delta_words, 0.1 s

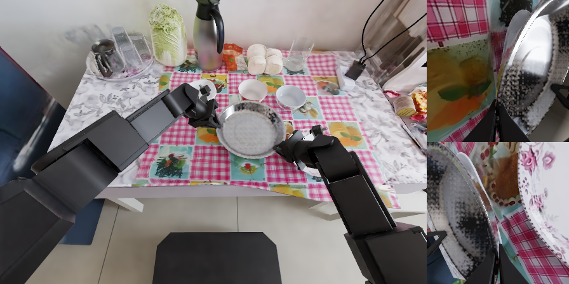R 208 538 287, -44 76 48, 55 65 -52, 4. L 21 538 375, 64 77 -6, 76 -64 -12, 2. Base. Camera 591, 1 87 50, 100 -1 0

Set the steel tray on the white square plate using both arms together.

R left 2 down 2 near 2 tipaway 0 open 26 L right 0 tipaway 0 open 28 B500500500
